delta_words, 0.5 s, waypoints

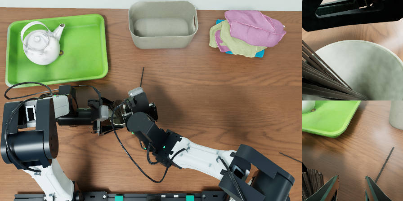R -37 785 270, -37 44 82, 91 2 41, 25. L -81 840 230, 97 23 7, 7 0 -100, 66. Camera 904, 3 94 33, 100 -3 0

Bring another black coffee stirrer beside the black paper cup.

R right 11 up 26 away 66 tipnear 18 cw 15 tipleft 1 open 1 L right 0 tipaway 0 close 1
